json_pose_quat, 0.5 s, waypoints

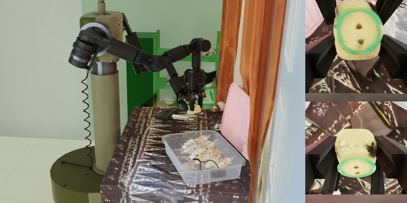R 566 -106 168, 4 -5 -100, -71 -71 1, 49. L 540 -82 150, 44 -64 -63, -75 -65 14, 52. Base. Camera 488 -1931 864, -8 94 -34, 100 8 0
{"right": {"position": [0.566, -0.106, 0.168], "rotation": [0.014, 0.923, -0.384, 0.025], "gripper": 0.049}, "left": {"position": [0.540, -0.082, 0.150], "rotation": [0.233, 0.833, -0.350, 0.360], "gripper": 0.052}, "base": [0.000, 0.000, 0.000]}

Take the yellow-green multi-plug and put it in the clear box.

{"right": {"rotation": [0.013, 0.923, -0.383, 0.026], "gripper": 0.042}, "left": {"position": [0.539, -0.083, 0.150], "rotation": [0.236, 0.833, -0.349, 0.359], "gripper": 0.078}, "base": [0.000, 0.000, 0.001]}
